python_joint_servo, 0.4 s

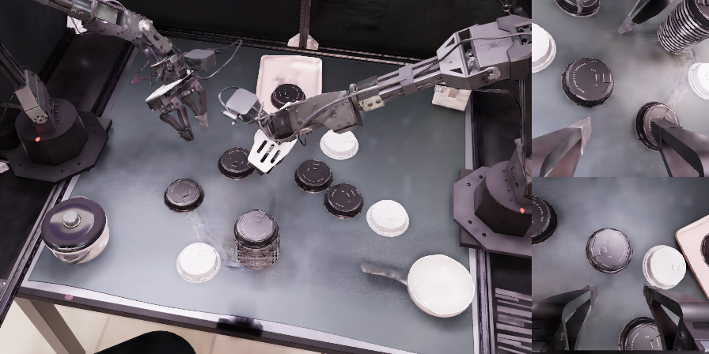R joints 8 20 10 -33 45 48, 18 20 74, 32 37 -87, 91 -37 18, 54. L joints 29 -13 52 -53 43 70, 35 161 101, -38 -52 -76, -92 20 32, 52. Camera -718 -121 982, 59 11 -80, 18 -98 0
right.servo_j([0.136, 0.350, 0.182, -0.574, 0.778, 0.841])
right.gripper.move(0.054)
left.servo_j([0.513, -0.222, 0.915, -0.917, 0.747, 1.218])
left.gripper.move(0.052)

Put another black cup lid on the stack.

right.servo_j([0.179, 0.291, 0.401, -0.981, 0.587, 1.053])
left.servo_j([0.520, -0.060, 0.899, -1.030, 0.677, 1.381])
left.gripper.move(0.053)
